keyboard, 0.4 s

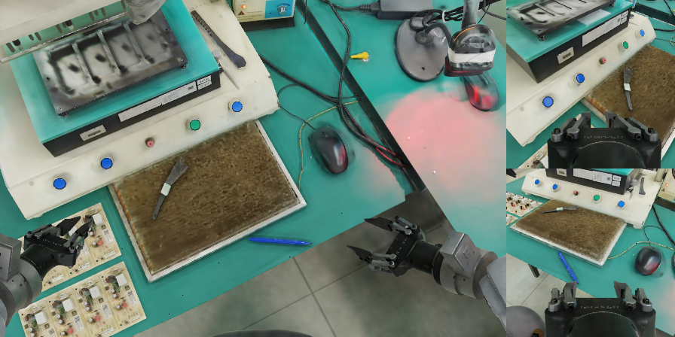R 199 920 224, -61 66 44, 58 -1 81, 60. L -311 895 241, 22 72 66, 95 1 -32, 23. Camera 1037, 0 93 36, 100 0 0

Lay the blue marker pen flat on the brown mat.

R> a42 f23 w3 k1 q11 l1 x15 L> d1 x1
